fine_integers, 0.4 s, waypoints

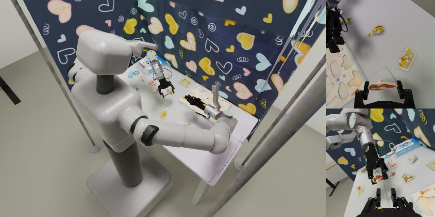R 446 -97 149, 0 100 -10, 87 -5 -48, 22. L 410 37 108, -10 -66 -75, -84 46 -29, 60. Camera -247 -557 1118, 43 42 -80, 70 -72 0
44571,-9706,14934,-14919,-8788,-7985,2187,41048,3707,10786,12004,-23034,7922,5990

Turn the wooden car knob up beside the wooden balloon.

43133,-8610,13760,-15118,-7841,-7142,2216,42107,525,11447,12990,-20675,9467,1940
